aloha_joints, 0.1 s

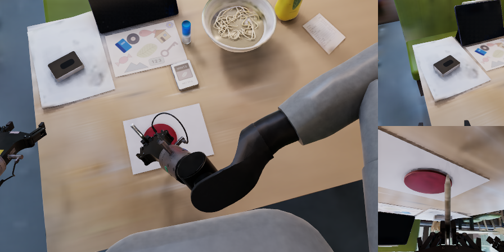R joints 81 24 -114 -121 -69 -2 64, 354 47 89, 58 34 -74, -53 85 -2, 9. L joints 10 29 -17 -114 -15 55 -29, 457 323 105, 75 -24 -62, -28 -96 2, 71. Camera 111 7 815, 33 -9 -94, -25 -97 0
[0.177, 0.509, -0.289, -1.996, -0.264, 0.967, -0.504, 1.00, 1.409, 0.426, -1.982, -2.119, -1.201, -0.029, 1.123, 0.12]

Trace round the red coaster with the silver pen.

[0.177, 0.509, -0.289, -1.996, -0.264, 0.967, -0.504, 1.00, 1.485, 0.400, -1.932, -2.113, -1.001, -0.223, 1.093, 0.10]
